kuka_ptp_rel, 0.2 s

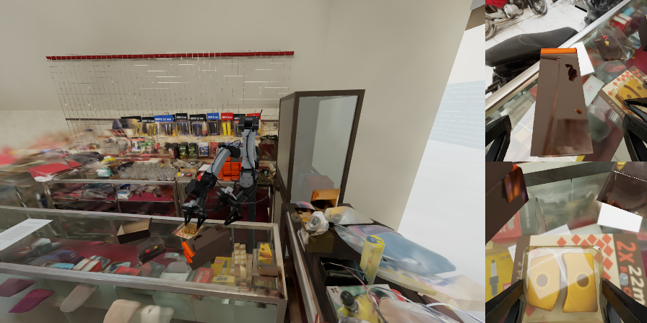R joints 63 172 133 -9 -11 -10, 275 453 105, 14 67 -73, 98 -21 -1, 66. L joints 90 114 29 41 40 29, 108 513 217, 64 55 -53, 67 -74 4, 97. Camera -60 1127 671, 11 -94 -31, -99 -11 -1

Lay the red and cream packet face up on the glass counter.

R: PTP_REL {A1 -0.06, A2 0.08, A3 0.29, A4 -0.56, A5 -0.14, A6 0.06}
R: GRIP(89.7)
L: GRIP(98.0)
